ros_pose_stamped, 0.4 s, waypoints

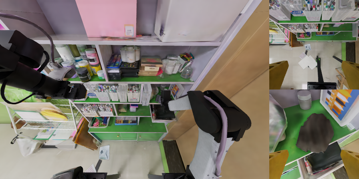R 492 -271 80, 73 -35 -59, -42 -91 2, 94. L 272 286 364, 46 1 -89, 1 -100 0, 94. Camera 42 7 610, 74 0 -67, 0 -100 1
right_pose: {position: {x: 0.4918, y: -0.2708, z: 0.0799}, orientation: {x: 0.871, y: -0.185, z: 0.442, w: 0.105}}
right_gripper: {position: 0.0940}
left_pose: {position: {x: 0.2724, y: 0.2862, z: 0.3645}, orientation: {x: -0.972, y: -0.005, z: -0.237, w: 0.004}}
left_gripper: {position: 0.0940}

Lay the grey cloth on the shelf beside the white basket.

right_pose: {position: {x: 0.5003, y: -0.2725, z: 0.0872}, orientation: {x: 0.863, y: -0.195, z: 0.454, w: 0.108}}
